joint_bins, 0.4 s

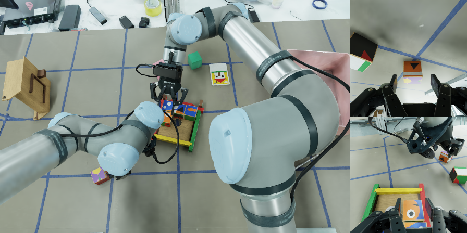R joints 106 -36 50 -58 -66 -159, 518 37 95, -76 21 -61, 27 96 0, 50. L joints -111 -105 -120 -75 116 37, 327 230 64, -26 56 -79, -91 -42 0, 65. Camera 177 -20 801, 41 3 -91, -2 -100 -4

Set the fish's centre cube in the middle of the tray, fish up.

128 127 128 127 127 129 190 128 128 128 128 128 128 189
